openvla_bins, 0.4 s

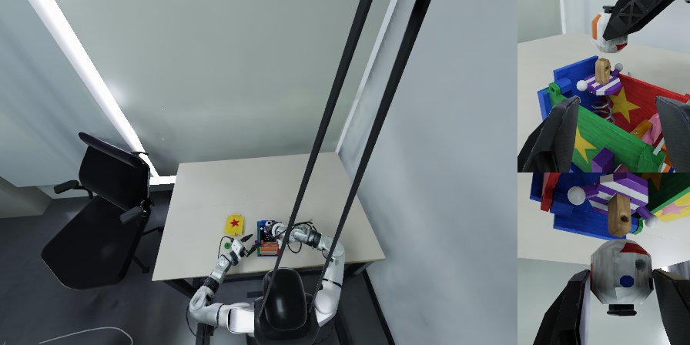R 53 250 989, -36 1 93, -85 41 -33, 36. L -19 318 976, 78 -49 40, 63 56 -54, 48. Camera 1094, -2 -65 -76

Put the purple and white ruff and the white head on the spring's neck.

125 128 130 128 127 128 64 128 128 128 128 129 127 144
